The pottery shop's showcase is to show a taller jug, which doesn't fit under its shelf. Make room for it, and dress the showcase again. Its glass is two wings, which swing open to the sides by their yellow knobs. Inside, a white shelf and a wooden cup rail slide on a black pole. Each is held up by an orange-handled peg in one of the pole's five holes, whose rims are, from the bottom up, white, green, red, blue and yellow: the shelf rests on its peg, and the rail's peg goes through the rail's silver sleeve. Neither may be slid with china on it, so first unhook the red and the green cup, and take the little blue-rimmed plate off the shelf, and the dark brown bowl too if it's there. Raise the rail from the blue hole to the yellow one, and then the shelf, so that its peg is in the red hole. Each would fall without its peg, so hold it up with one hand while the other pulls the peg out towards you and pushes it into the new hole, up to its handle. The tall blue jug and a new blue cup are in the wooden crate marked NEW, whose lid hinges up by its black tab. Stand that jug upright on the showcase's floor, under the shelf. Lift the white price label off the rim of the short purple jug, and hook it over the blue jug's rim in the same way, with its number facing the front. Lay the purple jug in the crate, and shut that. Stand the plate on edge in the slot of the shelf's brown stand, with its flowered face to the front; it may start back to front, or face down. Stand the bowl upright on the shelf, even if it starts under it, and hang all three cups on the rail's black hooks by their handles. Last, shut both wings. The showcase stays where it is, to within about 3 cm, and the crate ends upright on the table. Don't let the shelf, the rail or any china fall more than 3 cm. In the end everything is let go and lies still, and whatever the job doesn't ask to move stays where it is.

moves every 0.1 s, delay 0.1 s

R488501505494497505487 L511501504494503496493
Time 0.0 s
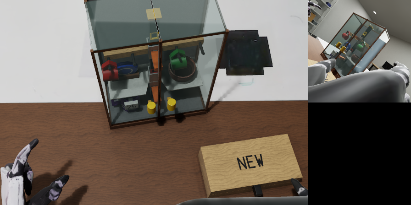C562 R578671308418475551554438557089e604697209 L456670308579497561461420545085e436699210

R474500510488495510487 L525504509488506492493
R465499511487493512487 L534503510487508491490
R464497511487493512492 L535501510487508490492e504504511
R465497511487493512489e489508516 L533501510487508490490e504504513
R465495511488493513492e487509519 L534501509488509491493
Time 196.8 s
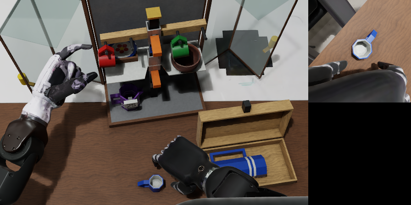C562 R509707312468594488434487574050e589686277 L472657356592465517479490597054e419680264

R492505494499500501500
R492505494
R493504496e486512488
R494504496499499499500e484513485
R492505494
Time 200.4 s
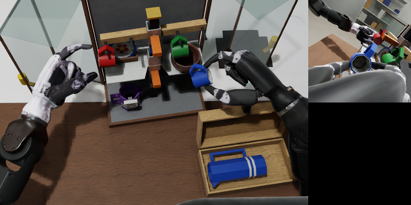C562 R530654349401506491489450586032e585689276 L472657356592465517479490597054e419680264

R510479520498503520490
R504487511499502512490e495497505
R501493505500501504490
R499497500
R500497500
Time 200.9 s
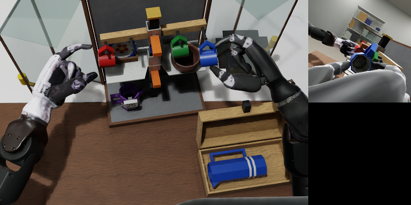C562 R532649354401487494501451587032e581688277 L472657356592465517479490597054e419680264

R500497500
R500497500
R500498501
hold
hold
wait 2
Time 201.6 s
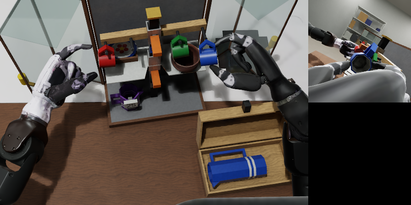C562 R532649354401487494501451587032e581687279 L472657356592465517479490597054e419680264

R500501509500499499490
R500501516
R500499513
R499500510
R498503510
R498504510
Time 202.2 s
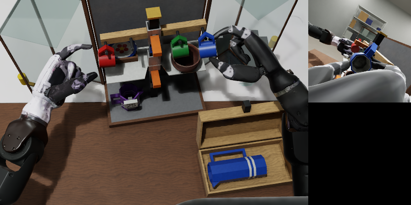C562 R532650360401488493500451587032e581684282 L472657356592465517479490597054e419680264

R498502508
R498503505
R498505504e504496503
R498507504e505497502
R499508503
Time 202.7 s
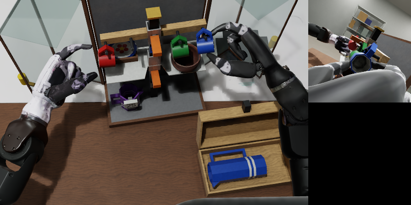C562 R531652363401488493500451587032e581683284 L472657356592465517479490597054e419680264

R500505502
hold
hold
R500499500501500499527
R500499500501500499527
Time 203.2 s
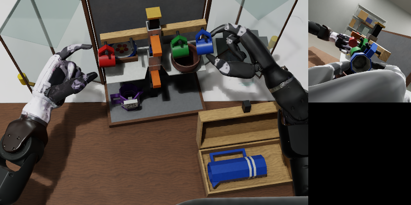C562 R531653364401488493499451587035e581682284 L472657356592465517479490597054e419680264

R500500500501500499514
R500501500500500500505
hold
hold
hold
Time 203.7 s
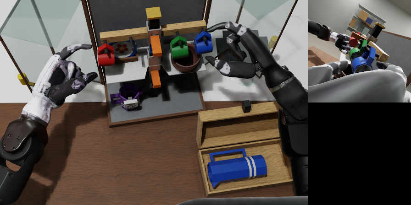C562 R531653364401488493499450587047e583683283 L472657356592465517479490597054e419680264

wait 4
R513500496
R527500493
R527509483502502493500
R521518475503505487500
R512517478502504490500
R508520476501504490500
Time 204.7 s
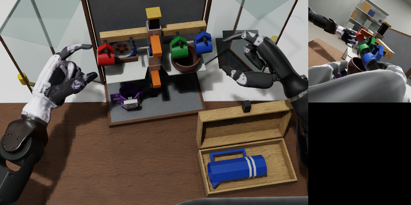C562 R540656356400499496497447585047e590686277 L472657356592465517479490597054e419680264

R505523473502505486500
R505517477502504489500e520508476
R506519477501504489500e522507475
R507523473502505485500
R505516479501504489500
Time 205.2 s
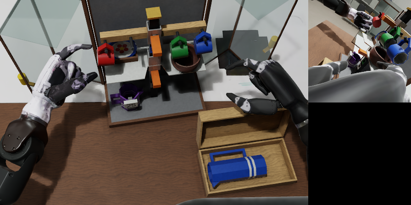C562 R542666345403522506492445583047e598691266 L472657356592465517479490597054e419680264

R505517478500504489500
R506520474502506485500
R504515480501503490500
R504517479500503490500e513502480
R506520476501505485500
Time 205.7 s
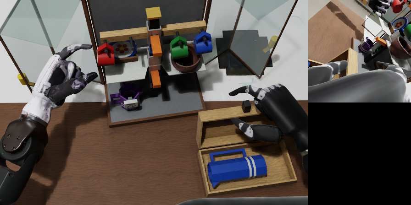C562 R544674337410541515489444582047e603694255 L472657356592465517479490597054e419680264

R506522471501506482500
R505523471501506482500
R503522472501505483500
R503521474501506483500
R503519476501506483500
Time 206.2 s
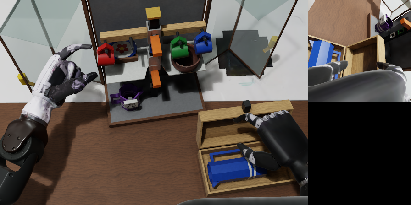C562 R548684326431566529481445581048e606696245 L472657356592465517479490597054e419680264

R500518477501505484500
R499516480501505484500e481513482
R498515482500505484500e475515483
R496512485500505485500
R496511487501505485500
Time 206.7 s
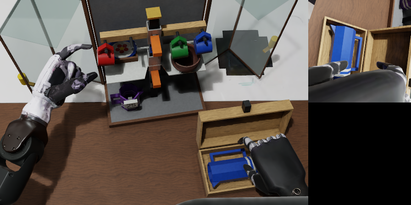C562 R551693318460583539473449582048e602699238 L472657356592465517479490597054e419680264

R495507491500502492500
R494507492499501491500
R498507494500504485500
R495504495500502491500e485506499
R493504496500501491500
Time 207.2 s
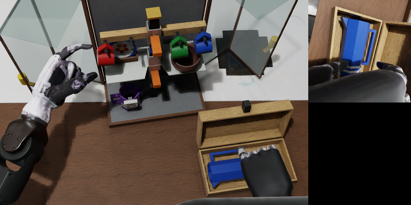C562 R550696315481589542468454583048e595702237 L472657356592465517479490597054e419680264

R498506497500503485500
R495506497499502483500
R495504499499502483500
R496504501499502483500
R496504501498502483500
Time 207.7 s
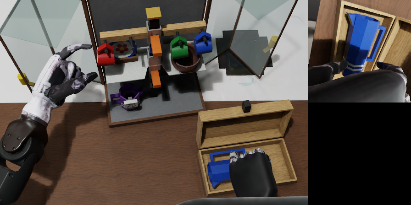C562 R551699315512590543460465585048e589704239 L472657356592465517479490597054e419680264

R497502501499501490500
R496500501
hold
hold
hold
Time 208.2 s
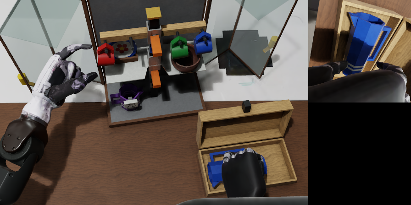C562 R551700315520589542458469585048e585704242 L472657356592465517479490597054e419680264

hold
R496506500497500497500
R494511501494501495500
R492511502494501495500
R495505502497500498500
R496505501498500498500
R497506500497500497500
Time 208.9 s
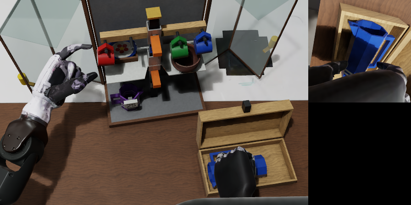C562 R549704316526590536457477588048e582704244 L472657356592465517479490597054e419680264

R495507500496500497500
R495506501497500497500
R495507501497500497500
R497506501497500498500
R498505500497500499500
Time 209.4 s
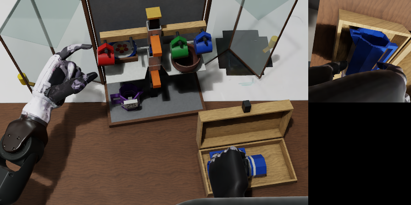C562 R547707316531590532457483588048e580704245 L472657356592465517479490597054e419680264

R499504499
R499503499498500500479
R499503498498500500479
R499503498498500500487
R499503499499500500488
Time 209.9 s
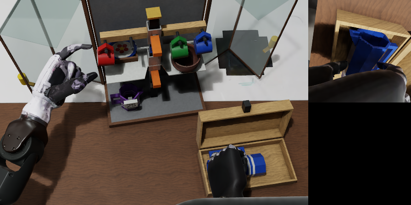C562 R547707316531590531457484589048e579704246 L472657356592465517479490597054e419680264

R499503499499500500488
R500503499
R500503499
R499503499
R499503499
R499503499
R500503499
R500503499
R499503499
R500493499504500500490
R500484499510500499490
R500477499513500500490
R498473500514499501490
R493475501509496507490
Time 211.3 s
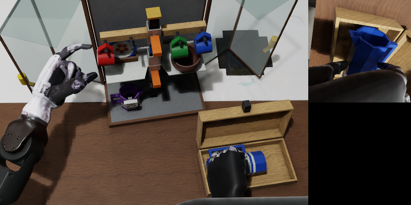C562 R546700316532585543457473586047e579704245 L472657356592465517479490597054e419680264

R487479501504492513490e500500501
R488481502501492515490e502499505
R489483502499492516490
R488484502498492516490
R491484503497493515490
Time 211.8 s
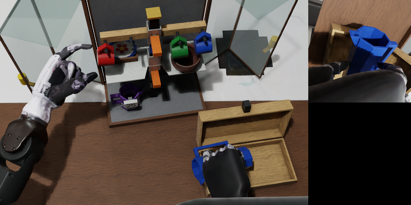C562 R537695315501591541451465580047e581704247 L472657356592465517479490597054e419680264

R490484502496492515490
R491484502496492514490e515492519
R492485502496492513490e517490519
R492486502496492512490
R491487502495492513490
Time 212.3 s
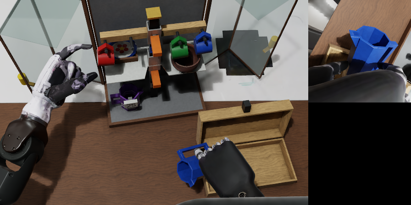C562 R529690312471592525447462576047e585701254 L472657356592465517479490597054e419680264

R489487502494492514490
R490489503494493513490
R490489503494494514490e513492511
R490491503493494514490e513492509
R490494504493494513490
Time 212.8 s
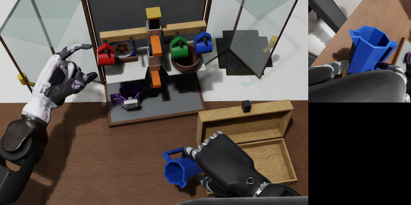C562 R521686310446584504444461573047e589698258 L472657356592465517479490597055e419680264

R489495504492496514490
R489495504491496515490
R488497504491496515490e499501499
R488498504491496514490
R488500503490496514490
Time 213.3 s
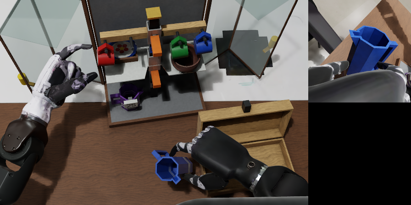C562 R515685310428567482446462575046e589698258 L472657356592465517479490597055e419680264

R488501504490496514490
R493501504495498508490
R495501504495498507490
R493500502494497509490
R493502504494498508490
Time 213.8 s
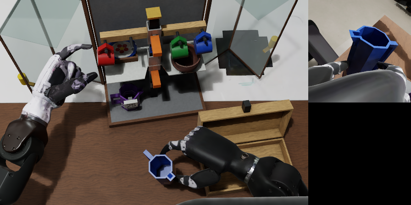C562 R510686310420550467447464577046e587699258 L472657356592465517479490597055e419680264

R496500503497499505490
R497500503497499504490
R496500503495497505490
R495502503494497505490
R495501504494497505490
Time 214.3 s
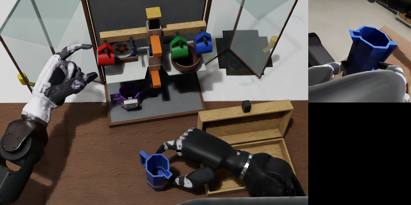C562 R508689310418538458446469578046e585699258 L472657356592465517479490597055e419680264

R497499503497499503490e503497505
R499497503e505497504
R500497501
R501497502
R501496502
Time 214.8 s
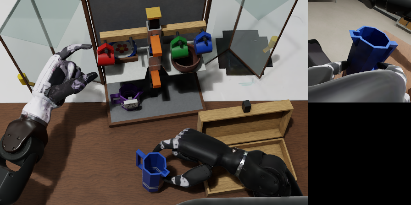C562 R507689310417534455446470578046e585699259 L472657356592465517479490597055e419680264

R500496502
R500497502
hold
hold
hold
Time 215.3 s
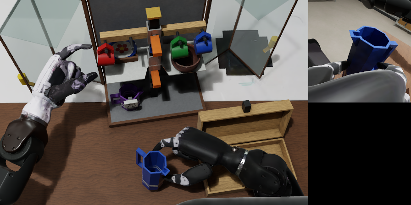C562 R507687311417534456446469578046e585699259 L472657356592465517479490597055e419680264

hold
R504504499500504498490
R508508498500508496490
R507507497499506497490
R503508497
R501509499
R500510499
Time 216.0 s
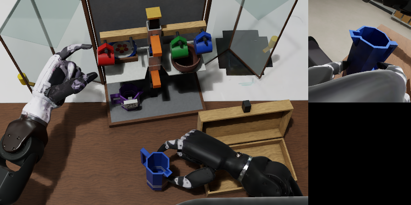C562 R508689311415537463451470582046e586700256 L472657356592465517479490597055e419680264

R500508499
R500507499
R500508499
R500510499
R500509499
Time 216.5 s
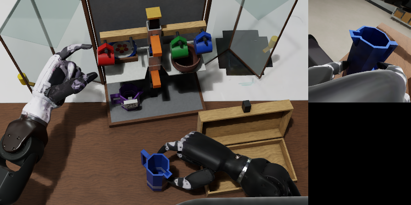C562 R509693311415537463451471582046e586700255 L472657356592465517479490597055e419680264

R500505498
R500503498e505499499
R499501499500500500514e505499500
R500501499500500500512
R500500499500500500505
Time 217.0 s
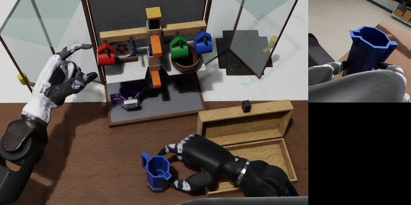C562 R509695311415538463451471583047e587700255 L472657356592465517479490597055e419680264

hold
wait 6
R505498504
R510495509
R511488507500500500505
R511481503501500500505
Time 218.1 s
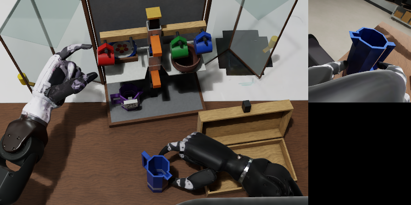C562 R511693312415537462451472583048e588699256 L472657356592465517479490597055e419680264

R508475495501500500509
R506473490501501499508
R503482493501500500505
R502493498
hold
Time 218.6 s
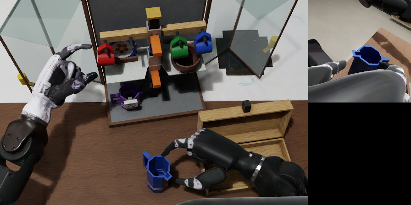C562 R513684309415537463451471582054e591698257 L472657356592465517479490597055e419680264

hold
hold
hold
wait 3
L499507496505499506500
L498513492509498513500
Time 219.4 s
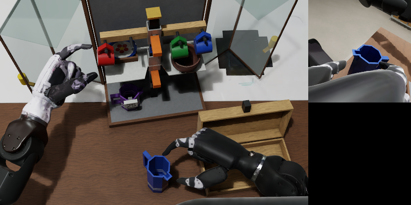C562 R513684309415537463451471582054e591698257 L472657356593467516478486597055e418680264

L497518490510498516500
L497519490510499517500
L498516491510499517500
L498514491510499517500
L499512492510499516500
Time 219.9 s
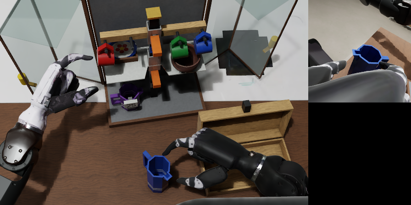C562 R513684309415537463451471582054e591698257 L473664351599494514484461591055e416679261

L499512492510499516500e497501493
L500510493509499517500e498502494
L501509493509499516500
L502506493510499516500
L502505493511499516500
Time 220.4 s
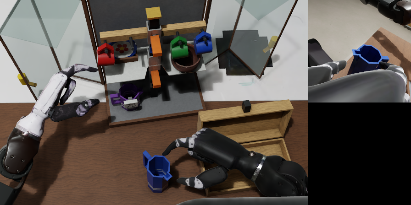C562 R513684309415537463451471582054e591698257 L473669348596522519497443582055e414679259

L502505493511500516500
L503506493511500516500
L504505494511500516500
L505504494511501516500
L504504495511500516496
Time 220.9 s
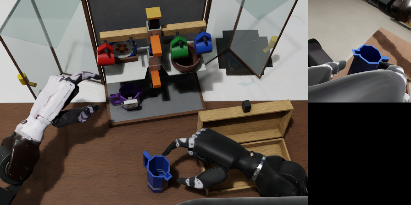C562 R513684309415537463451471582054e591698257 L475672345585545526516430569055e411676258

L504503496511500516500
L504503497511500516500
L504504497511500516500
L504504497511500516500
L505504498511500516500
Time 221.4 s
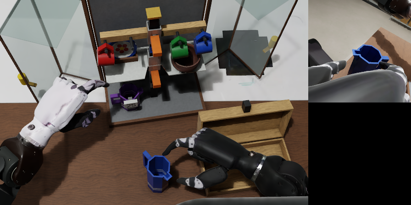C562 R513684309415537463451471582054e591698257 L477675344569562537538425555055e410674258

L505503499512500516500
L505504498512500516500
L505504498511500516500
L505505499511500515500
L505505500512500515500
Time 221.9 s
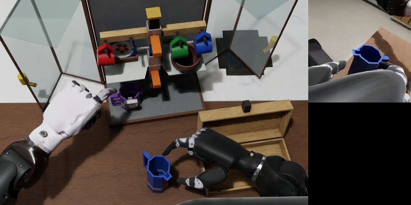C562 R513684309415537463451471582054e591698257 L479678343548571552560430540055e409673259

L506506500512500515500
L507506500512500515500
L507506500512499515500
L507507500512500515495
L509508500511501515495
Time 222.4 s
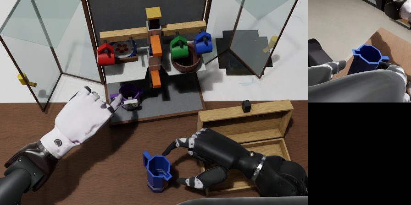C562 R513684309415537463451471582054e591698257 L480681344526568569578443526054e409672261

L509508501510502515500
L509507501510503516500
L509507502510502516500
L509508502510502516500
L510509502510502516500
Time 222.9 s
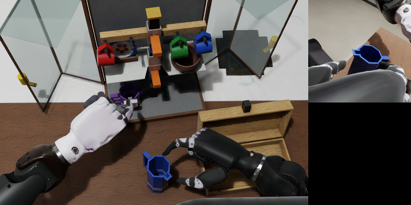C562 R513684309415537463451471582054e591698257 L483686345509559580593466515052e411671264

L510509502510501517500
L510509502509500517500
L511509502509500516500
L512508502509500514500
L512508501507500512500
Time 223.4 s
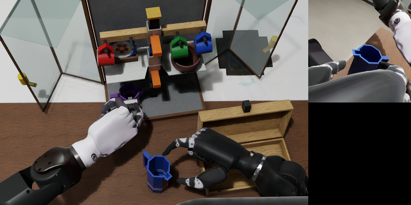C562 R513684309415537463451471582054e591698257 L486691347491544589599493513052e413671268

L510507500506500510500
L509506500505500509500
L508507500504499509500
L508506500505499509500
L509505500505499508500
